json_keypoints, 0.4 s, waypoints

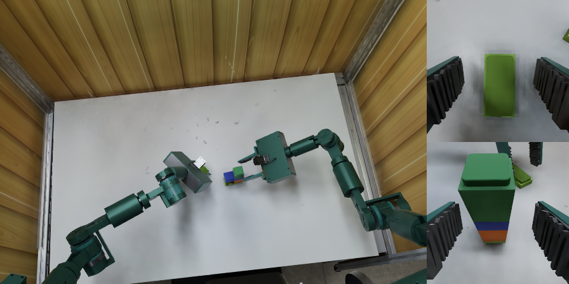R 413 -95 82, -10 82 -56, 99 12 -1, 58. L 442 56 39, 27 -34 -90, -78 -63 0, 59. Camera 47 33 1385, 35 -2 -94, -11 -99 -2
{"right": {"points": [424.6, -193.6, 149.3, 374.1, -99.3, 82.5, 451.2, -90.3, 81.9]}, "left": {"points": [409.6, 96.0, 146.9, 411.7, 30.9, 38.8, 473.1, 80.2, 38.9]}}

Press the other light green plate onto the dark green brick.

{"right": {"points": [424.3, -193.6, 148.8, 373.7, -99.4, 82.0, 450.8, -90.4, 81.3]}, "left": {"points": [410.1, 96.0, 132.2, 412.9, 31.1, 24.1, 473.5, 79.7, 24.4]}}
